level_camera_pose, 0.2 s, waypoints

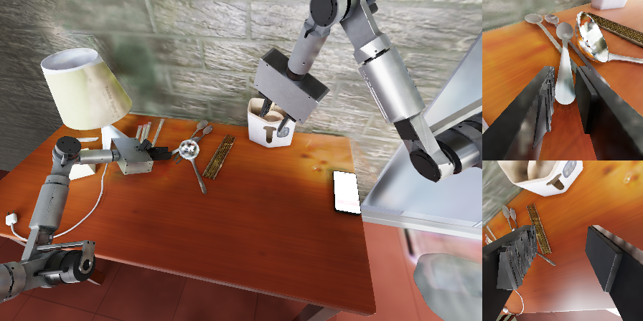R 76 369 477, -14 92 35, 74 34 -59, 49. L -289 597 578, 68 50 53, 61 0 -79, 20. Base. Head 6 48. Camera 621, -2 74 67, 100 2 0
R519592369486592535574534441049 L428649394568550553561500421020 B500500500 E500500

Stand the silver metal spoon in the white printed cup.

R519592369486592536573534441050 L428647394569550553561499421000
